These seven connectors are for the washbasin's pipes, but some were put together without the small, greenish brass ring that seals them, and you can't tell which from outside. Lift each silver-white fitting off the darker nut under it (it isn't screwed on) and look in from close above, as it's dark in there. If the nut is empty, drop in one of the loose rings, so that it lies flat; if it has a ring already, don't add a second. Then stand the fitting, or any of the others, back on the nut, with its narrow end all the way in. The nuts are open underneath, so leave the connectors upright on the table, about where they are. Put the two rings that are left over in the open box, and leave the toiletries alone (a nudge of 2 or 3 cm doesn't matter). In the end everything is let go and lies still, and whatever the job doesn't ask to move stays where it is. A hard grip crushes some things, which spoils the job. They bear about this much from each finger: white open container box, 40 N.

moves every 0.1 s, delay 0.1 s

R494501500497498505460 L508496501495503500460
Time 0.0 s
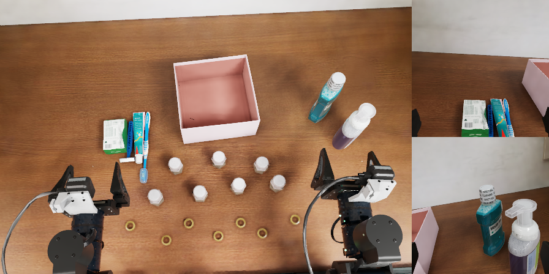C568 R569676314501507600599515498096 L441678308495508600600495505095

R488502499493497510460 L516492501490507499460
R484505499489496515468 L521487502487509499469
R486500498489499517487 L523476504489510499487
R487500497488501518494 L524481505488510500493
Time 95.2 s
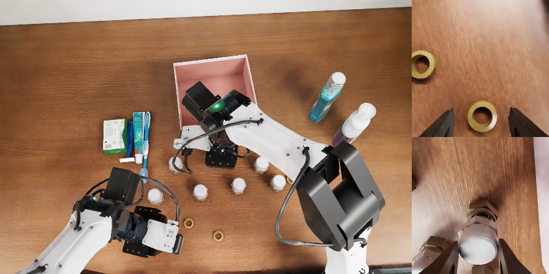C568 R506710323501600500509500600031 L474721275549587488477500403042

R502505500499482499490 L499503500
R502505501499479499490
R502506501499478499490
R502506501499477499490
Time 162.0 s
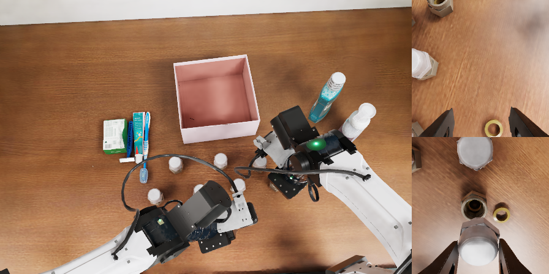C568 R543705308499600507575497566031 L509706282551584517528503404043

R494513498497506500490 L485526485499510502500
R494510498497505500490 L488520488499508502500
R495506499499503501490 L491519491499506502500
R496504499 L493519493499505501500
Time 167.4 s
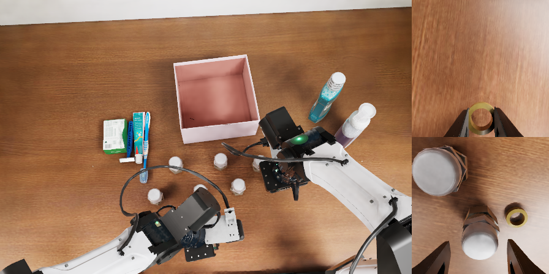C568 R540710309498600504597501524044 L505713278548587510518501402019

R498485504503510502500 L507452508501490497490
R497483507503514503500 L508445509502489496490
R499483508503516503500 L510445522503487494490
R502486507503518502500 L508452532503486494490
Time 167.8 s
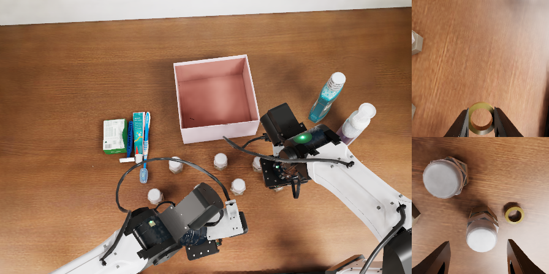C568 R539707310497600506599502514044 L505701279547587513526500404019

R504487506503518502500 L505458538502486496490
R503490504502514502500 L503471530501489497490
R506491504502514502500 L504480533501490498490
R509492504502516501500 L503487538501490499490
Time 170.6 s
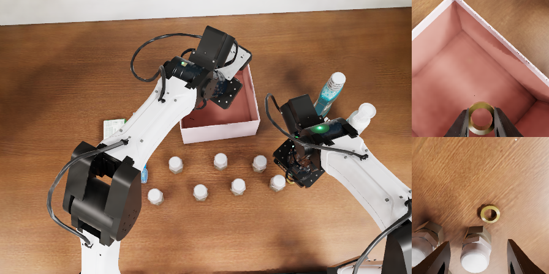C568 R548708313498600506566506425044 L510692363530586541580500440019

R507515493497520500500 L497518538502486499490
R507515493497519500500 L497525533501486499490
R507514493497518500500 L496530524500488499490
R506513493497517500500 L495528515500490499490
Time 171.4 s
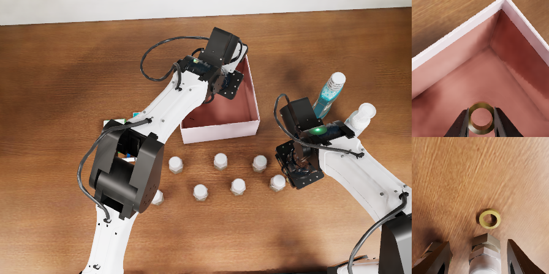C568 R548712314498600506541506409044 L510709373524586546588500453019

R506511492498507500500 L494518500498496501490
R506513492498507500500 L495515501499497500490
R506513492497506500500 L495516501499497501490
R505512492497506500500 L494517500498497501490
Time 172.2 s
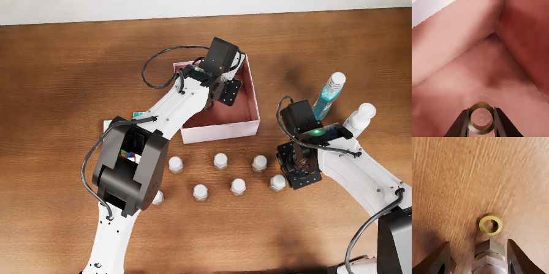C568 R548715314498600507533507406044 L510715373523586545589500454019

R505510491497503499500 L495511501498497501490
R505508492497503499500 L495508501
R505508492497502499500 L495506502
R505508492 L495505502
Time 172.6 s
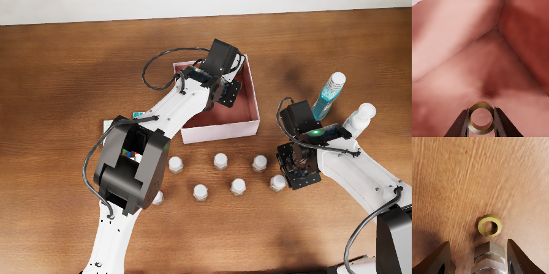C568 R548715314498600506532506405044 L510717372523587544589500454019

R505507492 L495505502
R504506494 L496505502
R503503497 L497503502
R502502499 L498500502
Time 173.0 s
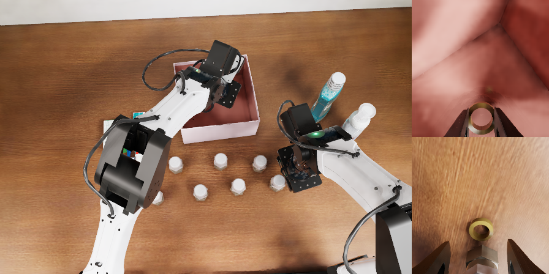C568 R549717312499600504531504405044 L509719372522587544589500455019

L499498502
L500497501
L500497501
L501497501
L501498501
L501498501
L501497501
L501498501
L501498501
R500504500 L501498501501501499525
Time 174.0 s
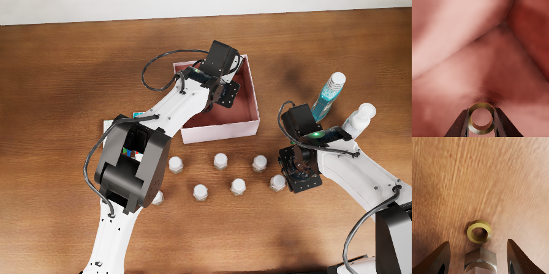C568 R549717312499600504531504405044 L509719373521587544590500456019

R499509501499499500500 L501498501501501499525
R499512499497499499500 L502487503502501499516
R500513499496500499500 L504476506503500498500
R500508499 L504461507504500498500
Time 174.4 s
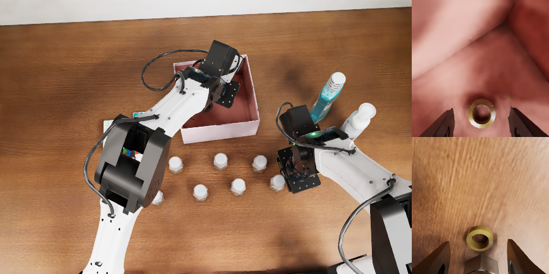C568 R549721312500600501531501405044 L509718373521587544590500456043

R499503500 L504450507504501497500
L503456505504501498500
L501449502505500497500
L498442497505499497500
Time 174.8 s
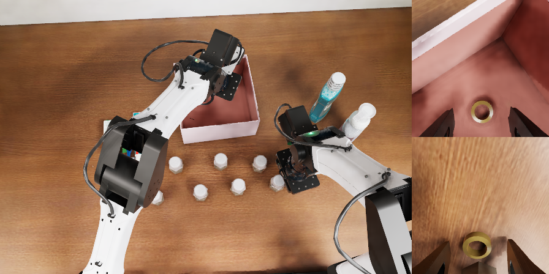C568 R549722312500600500531500405044 L509711374521588543590500456043

L497434496506498497500
L490438489506497497500
L482451479504497497500
L474466468501496499500
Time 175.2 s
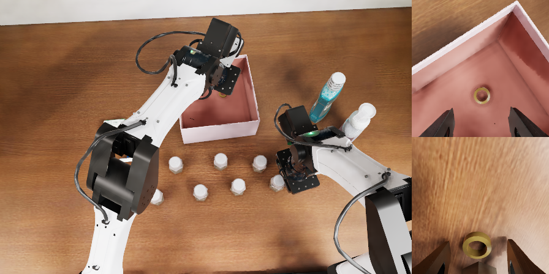C568 R549722312500600500530500405044 L507697370521587545590500457043

L479483474499497500500
L479492473
L476496468500497500500
L472494463501497500500
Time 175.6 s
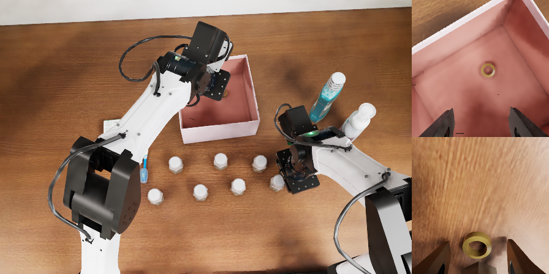C568 R549722312500600500530500405044 L499695361519588543592500460043

L471487464502496499500
L471487465503496499500
L471491465502496499500
L470494464502497500500
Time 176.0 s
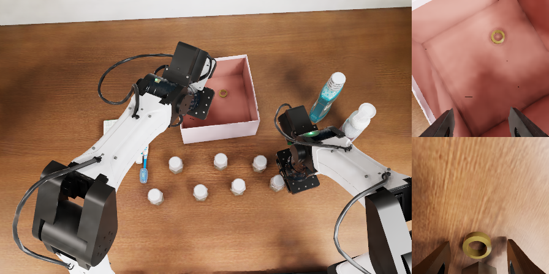C568 R549722312500600500530500405044 L490693350518588544593500463043

L470496463501497500500
L471496463502497499500
L474496466502497499500
L478497470
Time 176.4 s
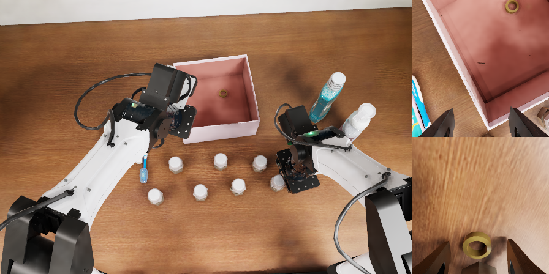C568 R549722312500600500530500405044 L480692339516588545594500467043

L482498475
L485500478
L489500481501500500500
L491500483
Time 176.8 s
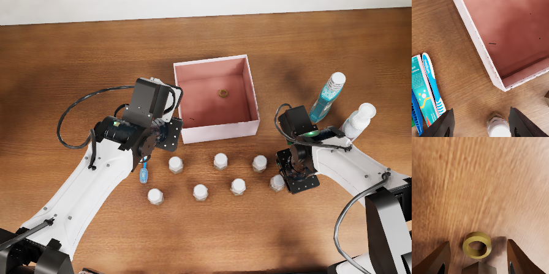C568 R549722312500600500530500405044 L475692333515587546595500470043

L493501485
L493501485
L493502486
L493502486
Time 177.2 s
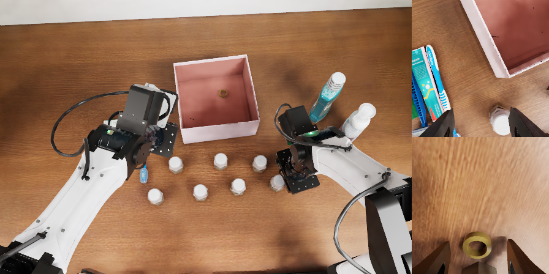C568 R549722312500600500530500405044 L473691331514587547596500471043

L493502485
L495502487
L497502489
L499503490
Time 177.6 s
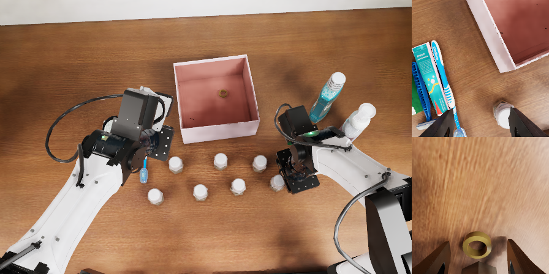C568 R549722312500600500530500405044 L471691330514587548596501471043

L500504490
L500503491
L500503491
L501502493
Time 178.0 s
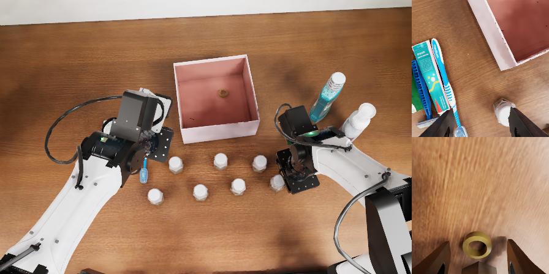C568 R549722312500600500530500405044 L471691328514587548595501470043

L501501495
L501501498
hold
hold
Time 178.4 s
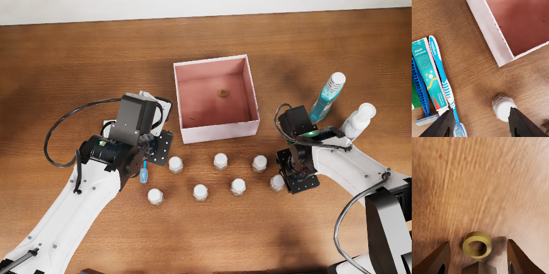C568 R549722312500600500530500405044 L471692327515587547595500469043

hold
R500499501500500500467
R500500501500499500467
R500500500500499500483
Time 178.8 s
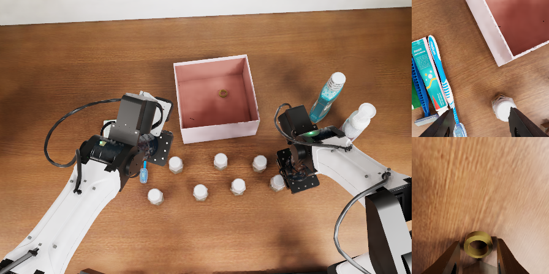C568 R549722312500600501530501405019 L471692327515587547595500469043

R500501499500499500493
R500501500500499500493
R500501499500500500493
R499491504501500500490
R498482508503499501490
R497468510504493500490
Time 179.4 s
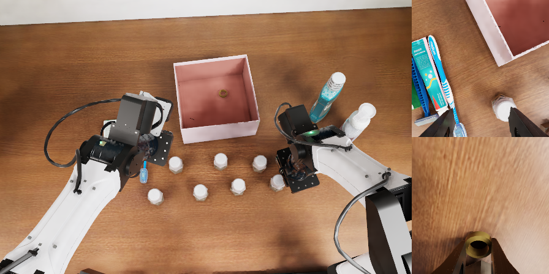C568 R549720313500600501530501405019 L471692327515587547595500469043

R497458508505487498490
R497452505506481497490
R497449504506477495490
R497451506506475493490
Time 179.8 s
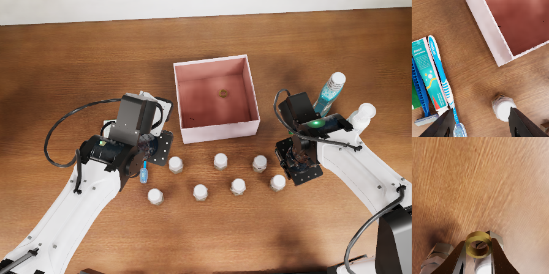C568 R547707314500600504543503410019 L471692327515587547595500469043

R495452512506474493490
R489460520506474493490
R484467525506474492490
R479482529505475492490
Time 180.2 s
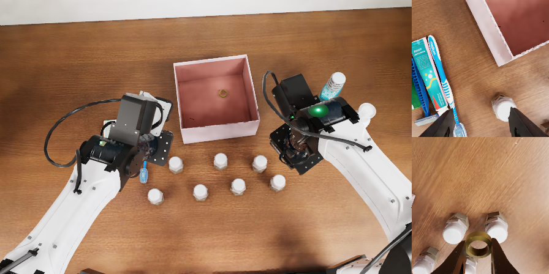C568 R542692320501599512564508424019 L471692327515587547595500469043

R478493530504476491490
R487499520502482492490
R487500521502482492490
R484499526504481492490
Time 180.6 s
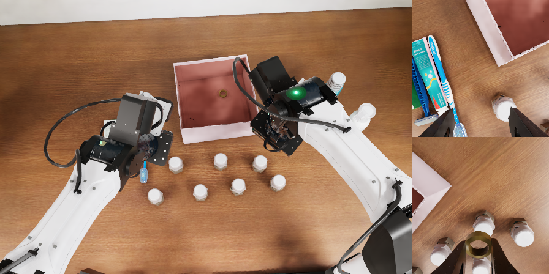C568 R535690328503599515579507439019 L471692327515587547595500469043

R486499522503484493490
R484500523503483493490
R481499528505481494490
R485500523504484494490
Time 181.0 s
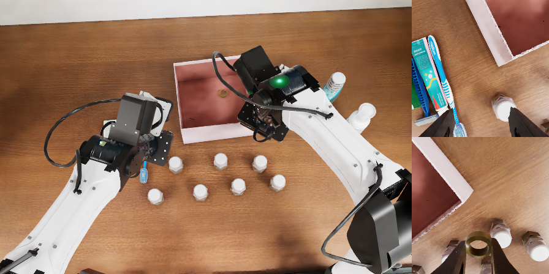C568 R528689336503598519588507453019 L471692327515587547595500469043

R484501523504482494490
R481500527505481494490
R485500523504484495490
R483501524504482494490
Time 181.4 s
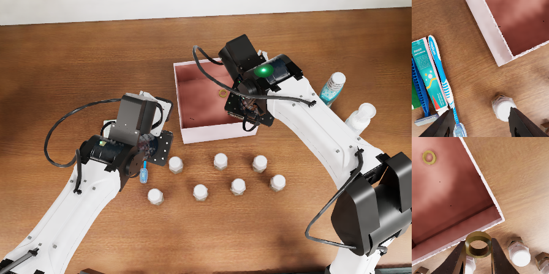C568 R521689344501597524595507469019 L471692327515587547595500469043

R480500528505480494490
R484500522504484495490
R482503523504482494490
R479503527505481495490
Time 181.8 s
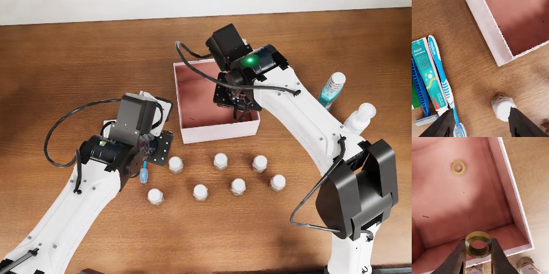C568 R515689352499596528599506484019 L471692327515587547595500469043

R483504522504484495490
R483512521504482495490
R480517524504480496490
R484516519503483496490
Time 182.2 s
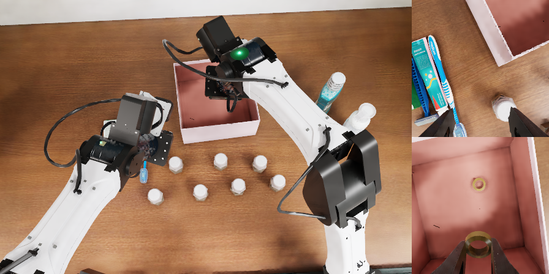C568 R508690361495594534600505501019 L471692327515587547595500469043

R490528508500484495490
R494536502500483496490
R496543498498483496490
R501549491495486494490
